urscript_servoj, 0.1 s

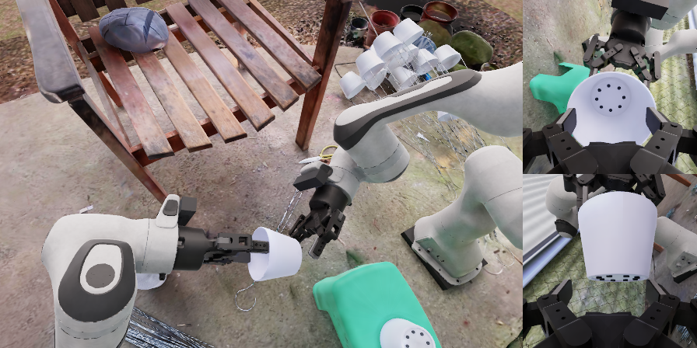R joints 75 -13 -21 -152 106 107 -128, 104 21 375, -52 85 2, 40 27 -88, 85. L joints -16 -49 -21 -161 -83 98 -23, 140 105 405, -37 -82 -43, -19 -39 90, 80. Camera 18 156 969, 42 -22 -88, -45 -89 0
servoj([1.3134, -0.2204, -0.3663, -2.6533, 1.8547, 1.8617, -2.2316]) # right
rq_move(1) # right
servoj([-0.2720, -0.8590, -0.3701, -2.8153, -1.4515, 1.7165, -0.3979]) # left
rq_move(15) # left

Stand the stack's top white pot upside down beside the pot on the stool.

servoj([1.3304, -0.1634, -0.3524, -2.6050, 1.8850, 1.8755, -2.2358]) # right
rq_move(0) # right
